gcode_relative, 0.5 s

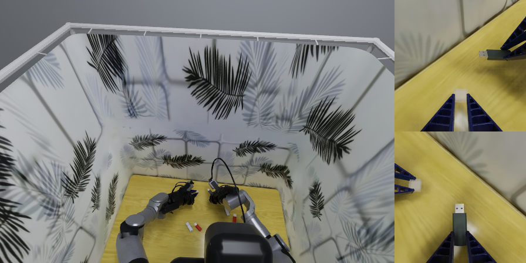R 540 -23 51, 52 41 -75, 66 -75 5, 17. L 549 78 43, 56 -67 -49, -77 -64 0, 17. Camera -49 74 1251, 68 1 -73, 3 -100 2

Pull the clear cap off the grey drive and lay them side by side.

T1 G91 G1 X21.8 Y0.4 Z-16.9 A2.3 B0.4 C-6.0 S0.0
T2 G91 G1 X22.4 Y-3.3 Z-15.8 A2.2 B2.1 C10.4 S0.0
